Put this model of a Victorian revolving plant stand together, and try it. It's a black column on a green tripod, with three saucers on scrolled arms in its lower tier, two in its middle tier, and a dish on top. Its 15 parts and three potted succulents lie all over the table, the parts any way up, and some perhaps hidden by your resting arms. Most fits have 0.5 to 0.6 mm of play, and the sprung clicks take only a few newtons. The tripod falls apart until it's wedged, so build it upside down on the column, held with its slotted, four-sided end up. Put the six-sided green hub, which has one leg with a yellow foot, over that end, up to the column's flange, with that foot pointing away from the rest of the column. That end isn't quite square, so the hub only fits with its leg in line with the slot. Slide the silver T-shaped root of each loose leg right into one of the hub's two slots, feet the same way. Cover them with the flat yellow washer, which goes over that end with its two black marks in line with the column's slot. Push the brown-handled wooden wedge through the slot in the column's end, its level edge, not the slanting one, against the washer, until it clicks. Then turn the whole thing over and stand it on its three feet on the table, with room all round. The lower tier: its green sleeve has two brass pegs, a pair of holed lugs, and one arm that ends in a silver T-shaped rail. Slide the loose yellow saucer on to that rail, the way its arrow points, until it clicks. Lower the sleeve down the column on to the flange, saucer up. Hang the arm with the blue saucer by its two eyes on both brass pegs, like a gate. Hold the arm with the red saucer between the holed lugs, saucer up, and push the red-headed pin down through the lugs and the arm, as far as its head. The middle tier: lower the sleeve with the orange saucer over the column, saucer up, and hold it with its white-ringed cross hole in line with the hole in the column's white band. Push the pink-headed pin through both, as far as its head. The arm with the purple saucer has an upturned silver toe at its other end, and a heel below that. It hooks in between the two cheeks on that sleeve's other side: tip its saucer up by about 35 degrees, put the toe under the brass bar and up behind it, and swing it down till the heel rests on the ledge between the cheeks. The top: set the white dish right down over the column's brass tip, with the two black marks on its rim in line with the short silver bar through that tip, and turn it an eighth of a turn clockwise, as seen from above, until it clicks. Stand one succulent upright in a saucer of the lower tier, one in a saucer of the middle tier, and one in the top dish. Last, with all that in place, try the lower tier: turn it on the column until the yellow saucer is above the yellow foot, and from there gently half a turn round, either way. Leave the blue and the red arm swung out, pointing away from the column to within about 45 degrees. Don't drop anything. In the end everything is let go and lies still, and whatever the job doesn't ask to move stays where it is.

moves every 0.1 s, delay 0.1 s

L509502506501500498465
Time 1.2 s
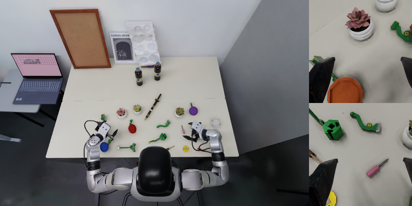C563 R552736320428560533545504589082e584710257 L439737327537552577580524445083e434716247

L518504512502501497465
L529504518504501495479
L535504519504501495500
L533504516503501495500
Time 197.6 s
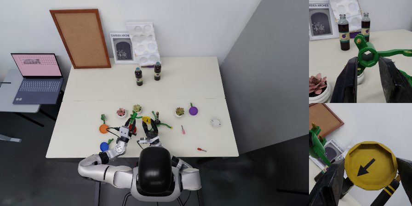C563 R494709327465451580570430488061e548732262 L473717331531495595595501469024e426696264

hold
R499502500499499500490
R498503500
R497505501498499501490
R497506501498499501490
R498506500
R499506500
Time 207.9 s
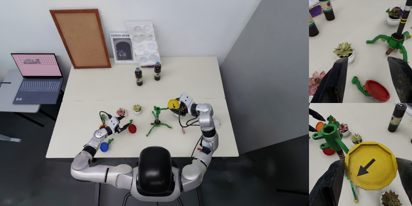C563 R528691341423550540547501588061e572692291 L465719330572531563564507423049e426680261

R499504500
R499505500
R499504500
R499504499
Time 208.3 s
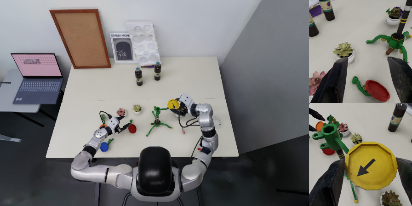C563 R528691341423550540547501588061e572693290 L465719330572531563564507423049e426680261

R499505499
R499506499
R498506500
R498506500
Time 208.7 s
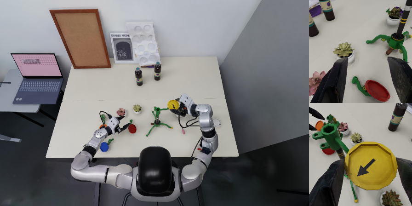C563 R528693341423550540547501588061e572694290 L465719330572531563564507423049e426680261

R499506500e503501497
R499507500e504501497
R498510499
R499511499
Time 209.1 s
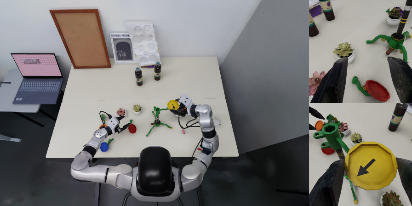C563 R528694341423550540547501588061e572694289 L465719330572531563564507423049e426680261

R499510499499499499490
R499509499
R499509500
R499511500
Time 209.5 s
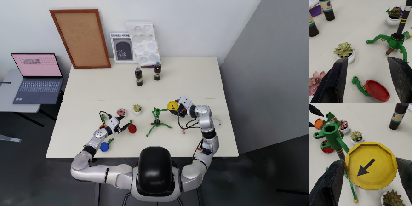C563 R528696341423550540546501589061e573696289 L465719330572531563564507423049e426680261

R499511500499500500490
R499510500
R499509500
R499509500
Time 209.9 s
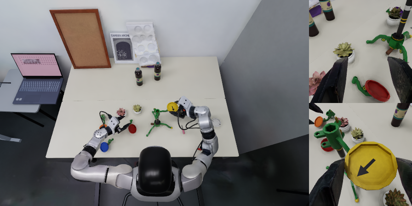C563 R528700341423551539546503589061e573698288 L465719330572531563564507423049e426680261

R499509500
R499508500
R499508500
R499508500
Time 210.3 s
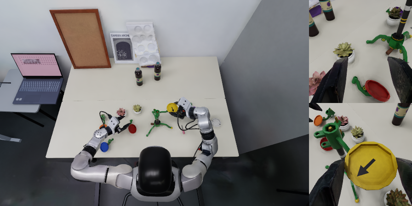C563 R528703341423550538546503589061e573700287 L465719330572531563564507423049e426680261

R500509500
R500509500
R500508500
R499508500
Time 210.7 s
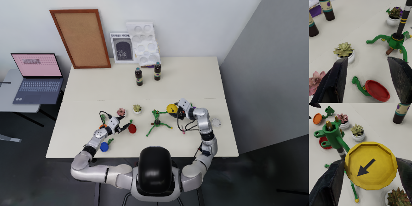C563 R528705341423550538546503589061e573702286 L465719330572531563564507423049e426680261

R499509500
R499508500
R500505500
R500503500
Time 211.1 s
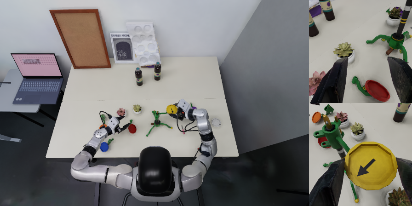C563 R527707341423550538546503589061e573703286 L465719330572531563564507423049e426680261

R499502500
R499502500
R500502499
hold
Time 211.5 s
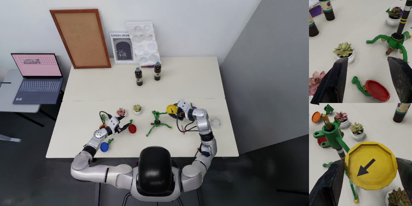C563 R527708341423550539546503589061e573703286 L465719330572531563564507423049e426680261

hold
hold
hold
R500504500
R500507500
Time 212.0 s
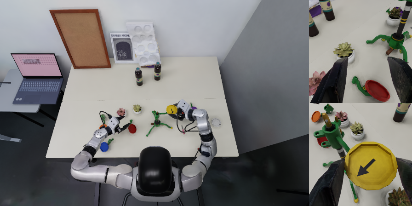C563 R527708341423550539546503589061e573704285 L465719330572531563564507423049e426680261

R500507501
R499506501
R499507500
R500507500
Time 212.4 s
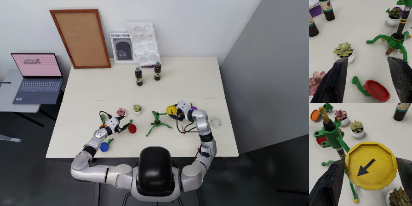C563 R527711341423550539546503589061e573705284 L465719330572531563564507423049e426680261

R500507500
R499507500
R499508500
R499508500
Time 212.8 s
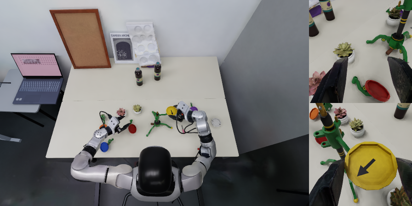C563 R528713341423550539546503589061e573707283 L465719330572531563564507423049e426680261

R499508500
R499508500
R500508500
R500509500
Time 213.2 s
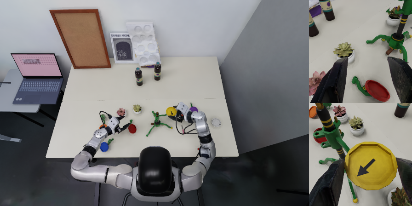C563 R527715341423550539546502589061e573708283 L465719330572531563564507423049e426680261

R500509500
R499509500
R499509500
R499508500
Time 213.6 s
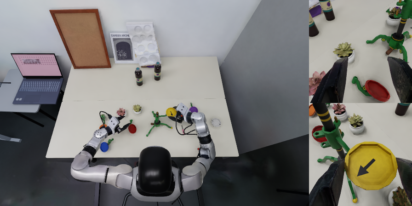C563 R528718341423550539546502589061e573709282 L465719330572531563564507423049e426680261

R500508500
R500509500
R499509500
R499509500
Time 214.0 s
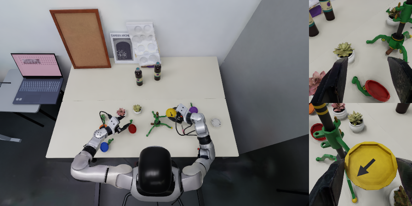C563 R528720341423550539546502589061e572710281 L465719330572531563564507423049e426680261

R499509500
R499509499
R499509499
R499509499
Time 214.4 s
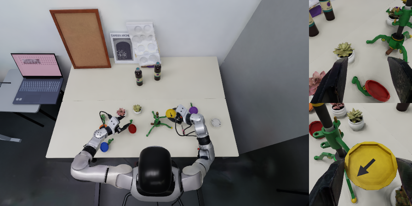C563 R528723341423550539547502588061e572712280 L465719330572531563564507423049e426680261

R499508500
R499508500
R499509499
R499509499
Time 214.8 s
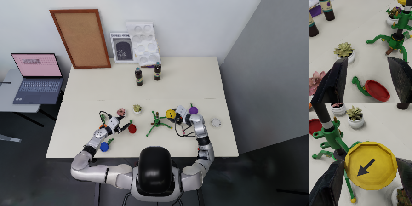C563 R528726341423550539547502588061e572713279 L465719330572531563564507423049e426680261

R499509499
R499509500
R499508500
R499509499
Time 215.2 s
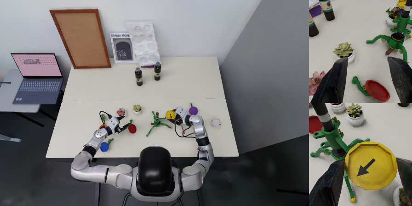C563 R528728341423550539547502588061e572714278 L465719330572531563564507423049e426680261

R499510499
R499509499
R499508499
R499509499
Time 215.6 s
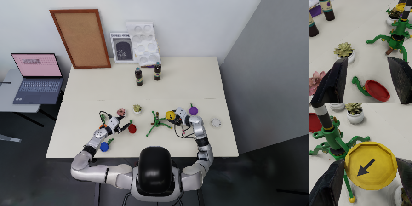C563 R528731341423550539547502588061e571715278 L465719330572531563564507423049e426680261

R499509499
R499508499
R499506499
R499504499
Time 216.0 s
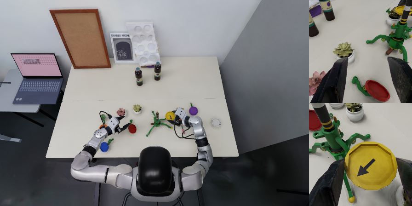C563 R528733341423550539547502588061e571716277 L465719330572531563564507423049e426680261

R499503499
R499503499
R499503499
R499502499
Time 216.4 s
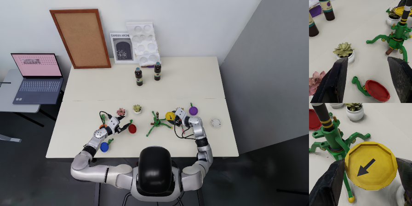C563 R528733341423550539547502588061e571716277 L465719330572531563564507423049e426680261

hold
hold
hold
hold
R499500500499500499522 L504503511499500502500
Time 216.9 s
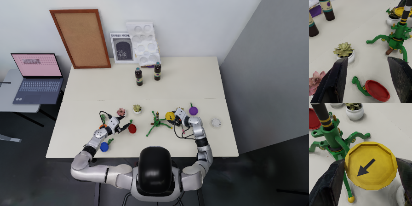C563 R528734341423550539547502588061e571716277 L465719330572531563564507423049e426681263

R499500500499500499522 L509506522498500504500
R499500500499500500518 L511510533496499506524
R500498500 L509513536495497508524
R500498501 L508514535495497507514
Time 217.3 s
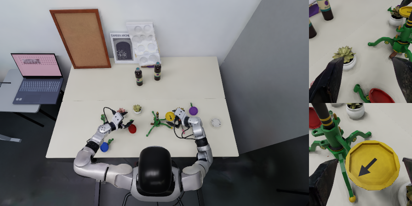C563 R527734340423551539547503588081e571716277 L470721337572534561563507422065e427685267

R508494498 L493520528495490504500
R514490494 L481525521496483501500
R517487492 L470523508497481497500
R516488491 L467519497498483494500
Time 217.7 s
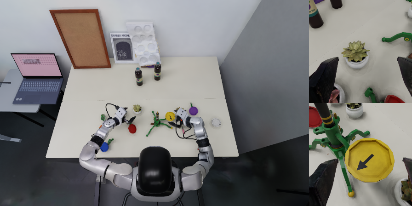C563 R530732340424551539547502588081e573715276 L468729346562542566571506430073e428690273

R515488492 L467512492500486493500
R515486491500500499500 L467509491501488494500
R516483491500499498500 L466509490500489494500
R516482490 L464512488500489494500
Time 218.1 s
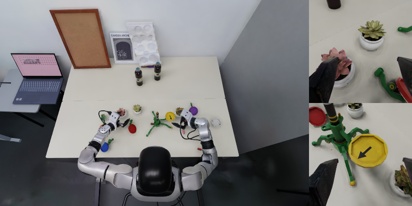C563 R536727336424552539546501589081e576713274 L454737342551540576583498445073e427691268

R511488493499500499500 L476507493500493496500
R505494496 L475504491501494496500
R502499498 L472505485499493495500
R502500499 L463508480499491494500
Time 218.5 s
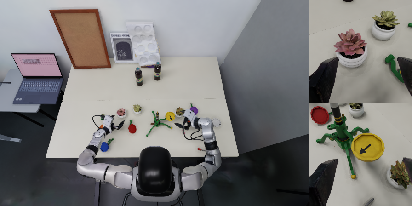C563 R539724335425553538546500589081e579710273 L445740338547538580587493452073e426692265

R502501499 L476504487499494495500
L475501485500495496500
L473500479499495495500
L466502472498493495500
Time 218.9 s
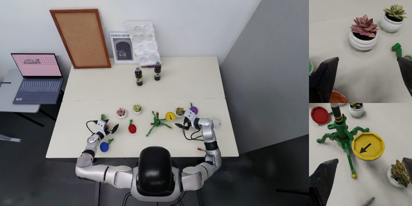C563 R539724334425553538546501589081e579710272 L436742332544537582590487458073e425692262

L477499483499495496500e498500487
L479499480499495496500e499499486
L478499476498495496500
L476496472499495495500
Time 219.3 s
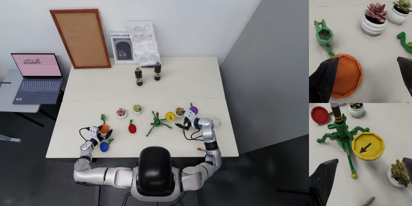C563 R539724334425553538546501589081e579710272 L428743323542538583591480464073e425691257

L480496482500495497500
L485500477498495498500
L489505469496495498500
L490508460494494497500e500494480
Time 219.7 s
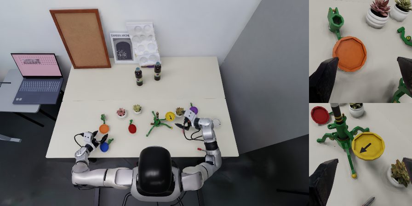C563 R539724334425553538546501589081e579710272 L422744313538540583592475470073e424689254

L495500479499496497500
L499497483499496497500
L502501477496496497500
L502506467492495497500
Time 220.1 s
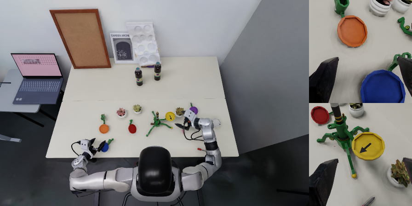C563 R539724334425553538546501589081e579710272 L421746302535545582593470477073e424686249

L501500482497496498500
L502499486496497498500
L502501485495496498500
L503503483493496498500
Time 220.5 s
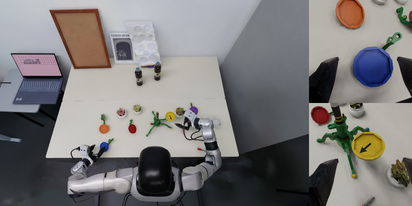C563 R539724334425553538546501589081e579710272 L422746296533549581593467482073e425683246

L503501489496496498500
L502501490496497499500
L500503489496496499500
L500503488496497499500
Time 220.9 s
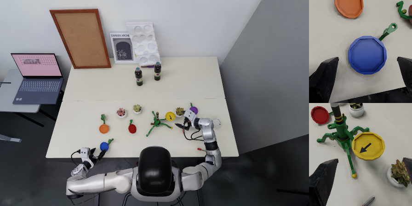C563 R539724334425553538546501589081e579710272 L423746293532552579593465485073e425680245

L500503488496497499500
L500504486495496499500e502496488
L499503489496496499500e502498485
L500503492497499499500
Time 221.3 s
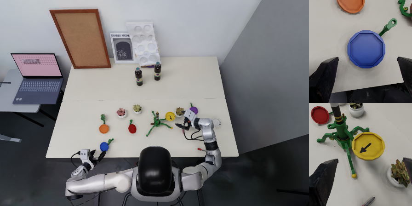C563 R539724334425553538546501589081e579710272 L423745291529553579593464490073e426679244

L500503495
L499505492497499500500
L498505491497498500500
L498505491497498500500
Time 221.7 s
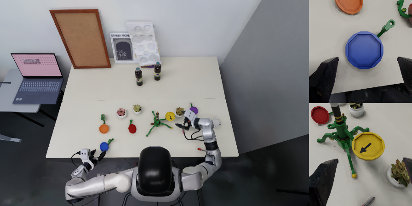C563 R539724334425553538546501589081e579710272 L423745291530553579593464489073e426679242

L499504493
L499503494
L499502496
L500501498
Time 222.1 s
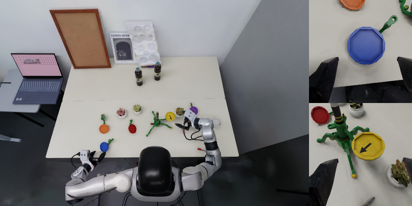C563 R539724334425553538546501589081e579710272 L423746290530555578593464490073e426679242

hold
hold
hold
hold
